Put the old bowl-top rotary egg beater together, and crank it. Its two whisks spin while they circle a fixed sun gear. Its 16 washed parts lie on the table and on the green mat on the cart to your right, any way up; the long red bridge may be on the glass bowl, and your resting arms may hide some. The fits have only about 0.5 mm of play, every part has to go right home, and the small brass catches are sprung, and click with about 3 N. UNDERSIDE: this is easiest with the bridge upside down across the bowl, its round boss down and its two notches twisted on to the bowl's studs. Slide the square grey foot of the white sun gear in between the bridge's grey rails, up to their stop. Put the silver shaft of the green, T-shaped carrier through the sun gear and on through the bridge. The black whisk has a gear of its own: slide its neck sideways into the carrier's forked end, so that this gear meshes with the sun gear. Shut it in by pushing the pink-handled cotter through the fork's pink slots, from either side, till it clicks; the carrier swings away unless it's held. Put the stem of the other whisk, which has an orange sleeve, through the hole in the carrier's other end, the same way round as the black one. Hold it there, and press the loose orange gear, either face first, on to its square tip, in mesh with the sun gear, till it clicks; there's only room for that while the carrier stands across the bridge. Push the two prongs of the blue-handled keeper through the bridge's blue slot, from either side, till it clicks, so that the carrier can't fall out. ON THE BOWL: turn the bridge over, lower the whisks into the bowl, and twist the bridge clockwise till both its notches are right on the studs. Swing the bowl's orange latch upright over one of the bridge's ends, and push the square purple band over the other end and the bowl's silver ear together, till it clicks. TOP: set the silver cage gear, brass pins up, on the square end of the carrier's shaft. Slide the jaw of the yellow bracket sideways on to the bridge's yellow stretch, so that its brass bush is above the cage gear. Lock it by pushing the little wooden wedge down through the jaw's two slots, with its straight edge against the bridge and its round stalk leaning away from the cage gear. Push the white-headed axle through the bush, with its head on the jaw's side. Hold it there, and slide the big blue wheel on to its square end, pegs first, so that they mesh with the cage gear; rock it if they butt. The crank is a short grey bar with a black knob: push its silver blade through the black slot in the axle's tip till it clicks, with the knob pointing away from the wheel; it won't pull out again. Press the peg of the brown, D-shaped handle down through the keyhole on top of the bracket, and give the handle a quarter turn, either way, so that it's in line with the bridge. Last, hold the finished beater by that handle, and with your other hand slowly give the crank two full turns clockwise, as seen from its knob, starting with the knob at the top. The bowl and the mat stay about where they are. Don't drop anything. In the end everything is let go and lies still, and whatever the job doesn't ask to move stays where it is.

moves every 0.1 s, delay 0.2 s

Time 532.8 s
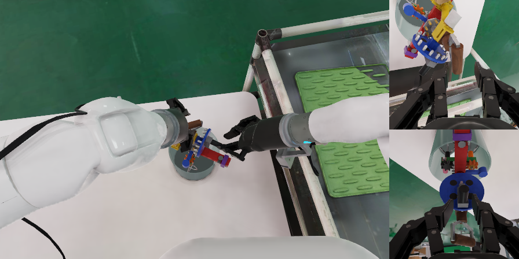C567 R517699324450584522458498409027e589609255 L494684332519587545471461588036e428596266

L499498501
L499498502
L499498502
L499498502
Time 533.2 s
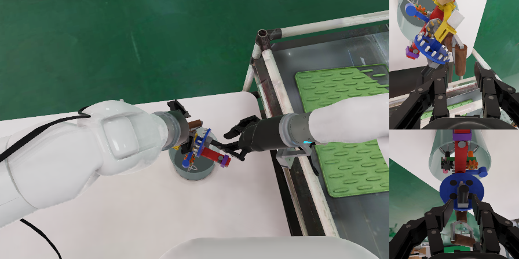C567 R517699324450584522458498409027e589609255 L495685331519587545472461588036e428595266

hold
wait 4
L501503498503501501500
L503506499503501504500
L503505498502501503500
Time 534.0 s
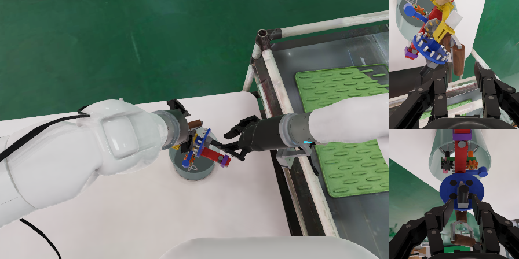C567 R517699324450584522458498409027e589609255 L494685332518587545472460587036e428595266

L502503498
L498502499
L498502499
L498503499
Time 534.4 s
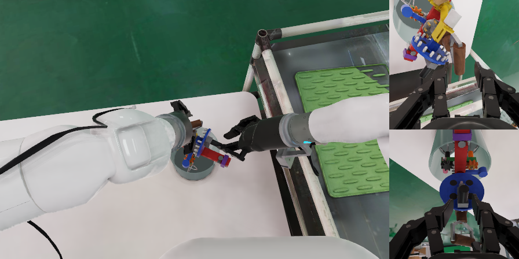C567 R517699324450584522458498409027e589609255 L495686332516587547474458587036e430595266

L499503499
L499502498
L499502498
hold
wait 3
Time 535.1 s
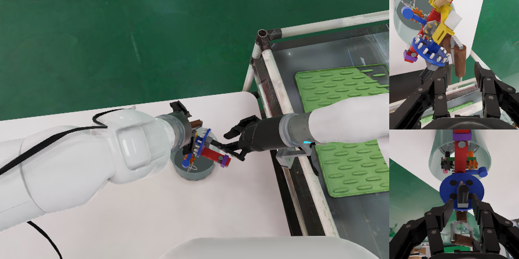C567 R517699324450584522458498409027e589609255 L495686331516587547474458587036e430595266

L501504502500500499500
L501507504
L501508504499500499500
L501504503
L501504503499499499500
L502505503
